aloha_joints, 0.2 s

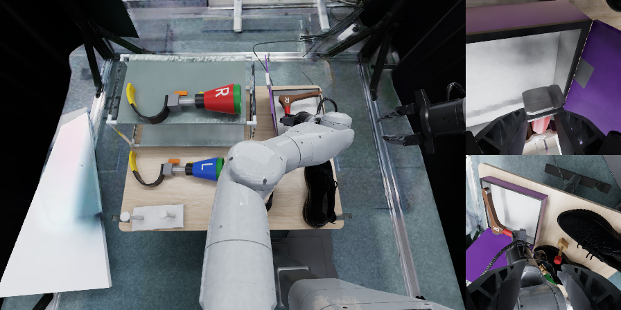R joints 48 -30 -69 -108 -140 5 -39, 411 -201 274, 21 48 -85, -92 -20 -33, 41. L joints 26 -92 15 -52 66 -11 -66, 559 -11 74, 61 23 -75, -4 96 26, 22. Camera 165 202 792, 32 0 -95, -1 -100 0
[0.450, -1.614, 0.254, -0.908, 1.148, -0.194, -1.143, 0.28, 0.836, -0.516, -1.211, -1.887, -2.446, 0.088, -0.678, 0.52]

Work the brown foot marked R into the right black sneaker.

[0.361, -1.435, 0.162, -1.236, 1.049, -0.223, -1.224, 0.00, 0.836, -0.516, -1.211, -1.887, -2.446, 0.088, -0.678, 0.53]
